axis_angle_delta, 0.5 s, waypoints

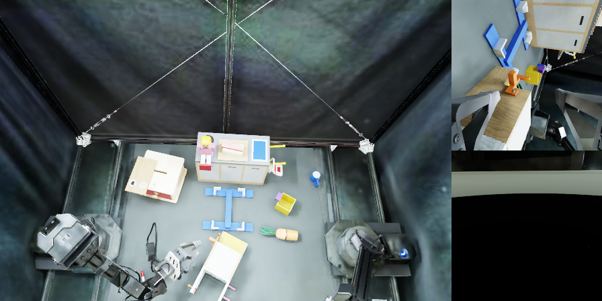R -220 -31 40, 43 90 -3, -90 43 1, 39. L -24 87 112, 69 -64 -34, 31 -16 94, 64. Camera -214 14 1245, 44 -1 -90, 2 -100 2

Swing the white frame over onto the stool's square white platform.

right position: 1.1 1.7 0.7; rotation: 0.51 -0.64 -0.58 1.2; gripper: 4.0
left position: 0.0 0.0 0.1; rotation: -0.88 0.09 -0.46 0.3; gripper: 6.5
